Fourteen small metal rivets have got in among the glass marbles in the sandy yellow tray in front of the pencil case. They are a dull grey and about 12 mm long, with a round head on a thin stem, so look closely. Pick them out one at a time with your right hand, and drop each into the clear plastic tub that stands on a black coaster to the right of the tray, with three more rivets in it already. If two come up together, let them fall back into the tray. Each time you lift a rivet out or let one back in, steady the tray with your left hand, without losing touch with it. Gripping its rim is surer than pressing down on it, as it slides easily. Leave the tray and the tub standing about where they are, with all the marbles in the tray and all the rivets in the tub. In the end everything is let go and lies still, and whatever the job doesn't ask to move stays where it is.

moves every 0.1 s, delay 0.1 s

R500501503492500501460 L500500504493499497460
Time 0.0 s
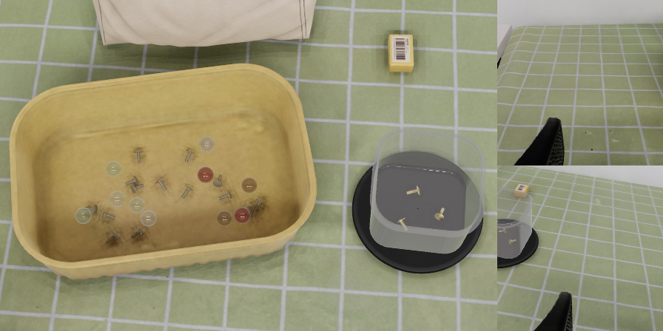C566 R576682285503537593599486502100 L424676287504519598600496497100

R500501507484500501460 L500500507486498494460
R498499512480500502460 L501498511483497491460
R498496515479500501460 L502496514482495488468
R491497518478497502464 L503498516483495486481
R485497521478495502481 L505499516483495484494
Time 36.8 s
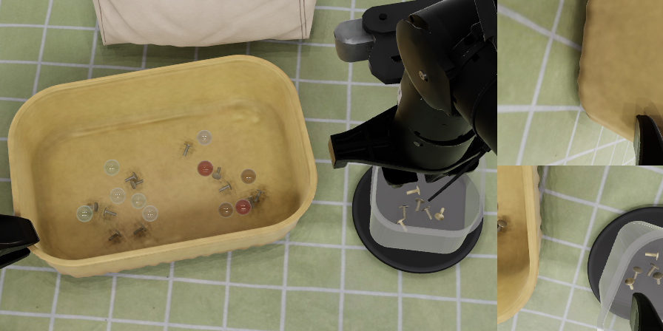C566 R532696330498600507598501519019 L455701318572558538551418527013

R466502501500486499500
R464505503499485499500
R470505503499487499500
R467504503500486500500
R463504503501484500500
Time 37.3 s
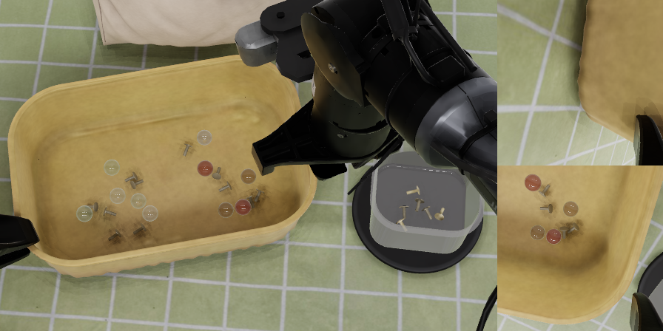C566 R516694331497600507591500541019 L455701318572558538551418527013

R469504504502487500500
R468509503502486500500
R469513503502486500500
R471515504502487501500
R480518503500492500500
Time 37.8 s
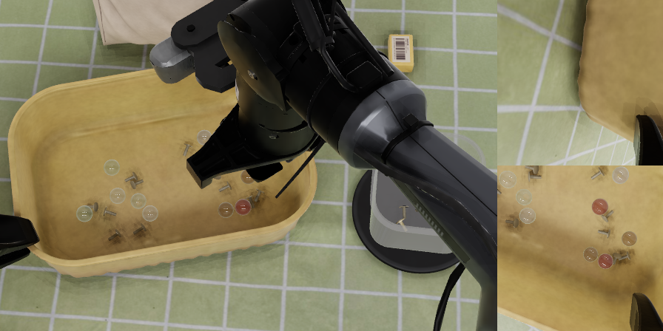C566 R504695332495600509582499557019 L455701318572558538551418527013

R487520503499496500500
R492520503
R493518503499500499500
R493515503
R493513503
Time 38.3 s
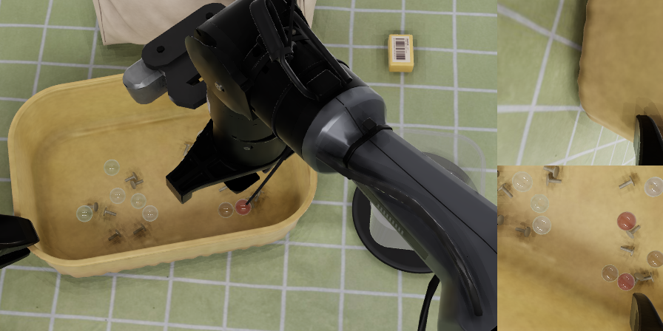C566 R499702332496600506578499563019 L455701318572558538551418527013

R494512503
R495512503500500500500
R494512504
R495509504
R497507504
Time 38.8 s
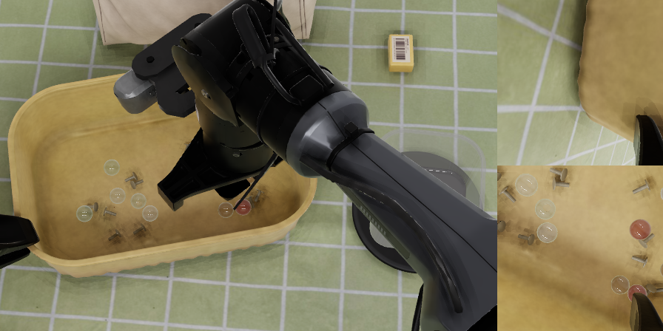C566 R497705332497600505577499564019 L455701318572558538551418527013

R497505504
R497504504
R497504503
R498505503
R498504503
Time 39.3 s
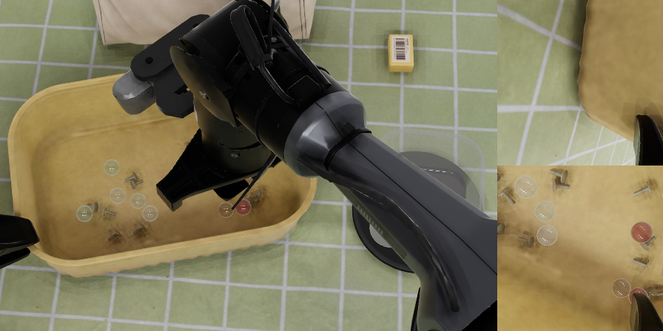C566 R497705332497600505577499564019 L455701318572558538551418527013

R498503502
R499502501
hold
hold
hold
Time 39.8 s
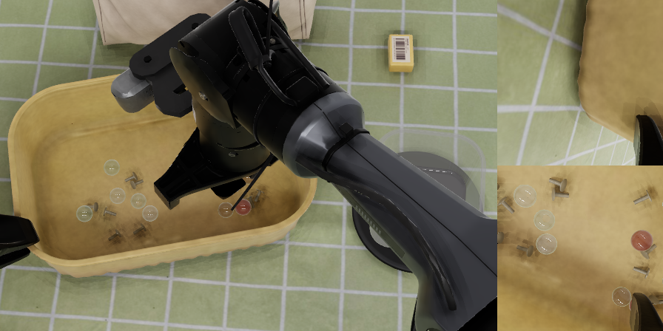C566 R496706333496600506577499564019 L455701318572558538551418527013

hold
R498506499499500499500
R496512499
R496517500498500499500
R497518501
R497516502
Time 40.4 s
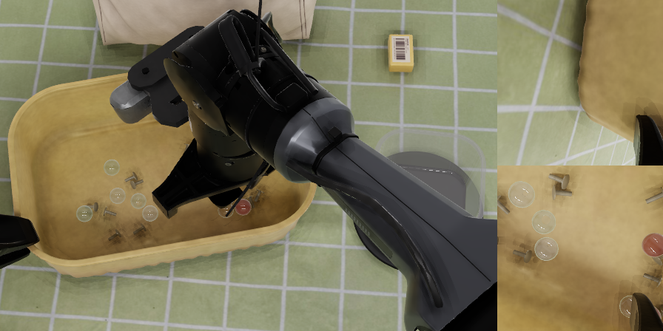C566 R496711332498600504577499564019 L455701318572558538551418527013

R497515503
R499511501500500500495
R500507500499500499495
R500503499499500499492
R500503499499500500493
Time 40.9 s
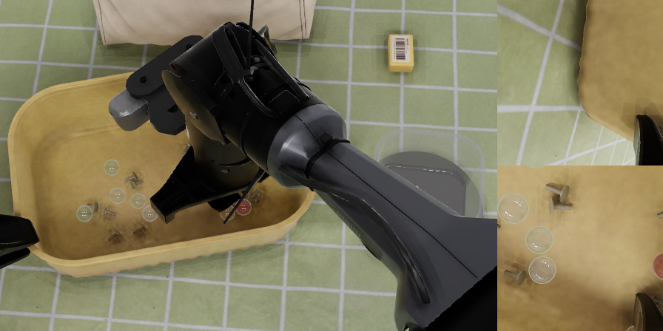C566 R495715333498600505577499564015 L455701318572558538551418527013

R501503499499500499494
R501503498499500499495
R501503498499500499495
R501503499499501499495
R501497499499501500506
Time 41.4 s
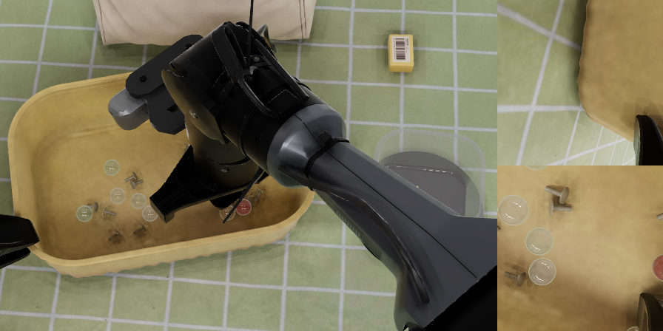C566 R495715333498600505577499564011 L455701318572558538551418527013

R501491499
R503470498502500502500
R504450499504500504500
R517435499506500505500
R531432498506500505500
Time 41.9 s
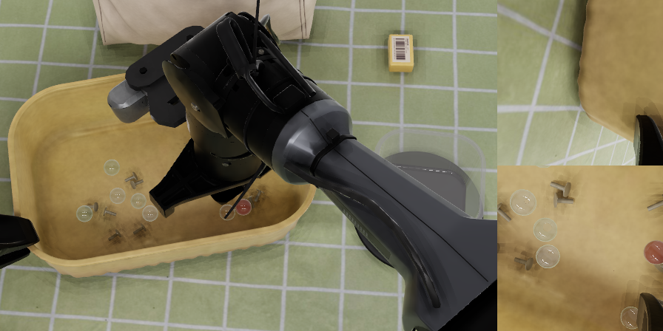C566 R495708333496600506577499563011 L455701318572558538551418527013

R528453499504500503500
R518474500
R507489499
R504494498
R503493499
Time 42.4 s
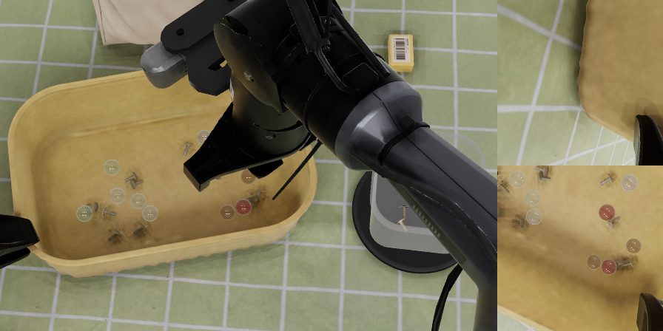C566 R502695332494599510578499562011 L455701318572558538551418527013

R503493499
R502493499
R502495500
R501497500
hold
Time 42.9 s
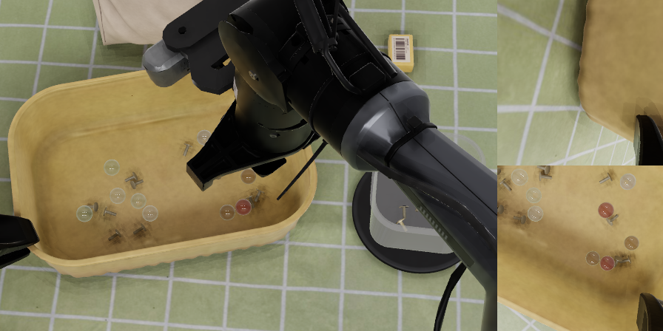C566 R503693332493599511578499563011 L455701318572558538551418527013

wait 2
R515501499500494499500
R530501498501488497500
R532501499501487497500
R533500502502486498500
R534500502503484498500
